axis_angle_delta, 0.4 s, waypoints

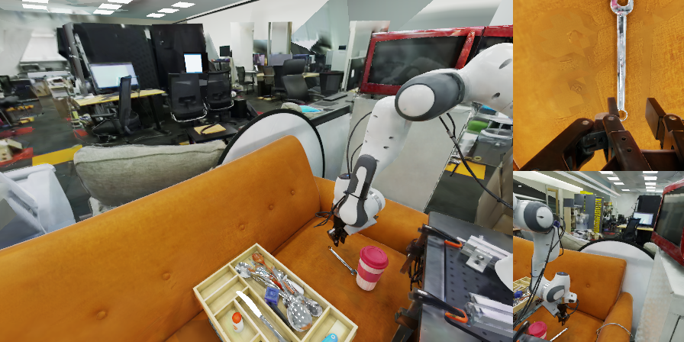R 447 -141 147, -6 1 -100, 48 88 -2, 32. Camera 324 594 907, 55 -68 -50, -79 -61 -3

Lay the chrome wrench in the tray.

position: 1.1 -0.7 -2.0; rotation: -0.01 -0.36 0.93 2.6; gripper: 3.2
